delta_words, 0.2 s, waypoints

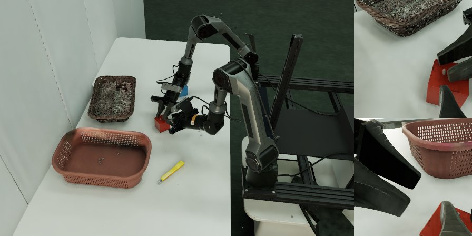R -59 900 970, -40 23 -89, -91 1 41, 22. L -15 881 930, -69 44 57, 64 0 77, 30. Camera 968, 1 69 73, 100 -1 0

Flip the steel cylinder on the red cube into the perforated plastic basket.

R right 6 up 20 away 11 tipaway 3 tipright 1 open 1 L left 8 away 6 tipaway 1 ccw 1 tipleft 1 open 1
